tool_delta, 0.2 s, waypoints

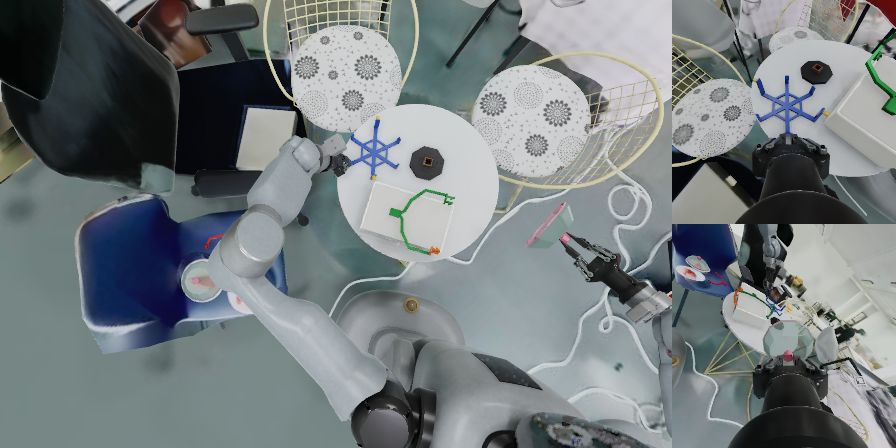R 593 942 77, -47 50 72, 40 -61 68, 23. L 43 1119 330, 45 87 21, 42 0 -91, 12. Camera 1141, 0 99 12, 100 0 0

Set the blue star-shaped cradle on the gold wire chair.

R500500500500500500477 L502500498500500500488
